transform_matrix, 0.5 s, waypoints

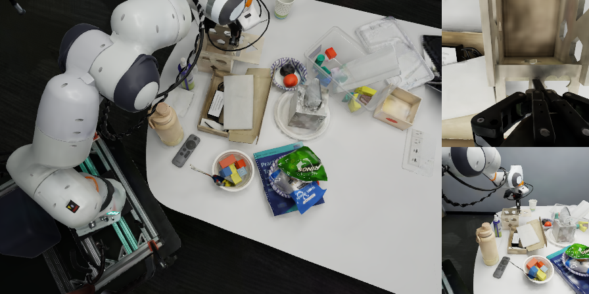R 702 230 145, 2 -2 -100, 73 69 0, 0. Camera 280 -306 1076, 15 23 -96, 84 -55 0
matrix: -0.687 0.727 0.019 0.702 0.726 0.687 -0.024 0.230 -0.030 -0.003 -1.000 0.145; gripper: 0.000

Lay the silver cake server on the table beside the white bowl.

matrix: -0.696 0.718 -0.002 0.651 0.718 0.696 -0.003 0.180 0.000 -0.004 -1.000 0.192; gripper: 0.035
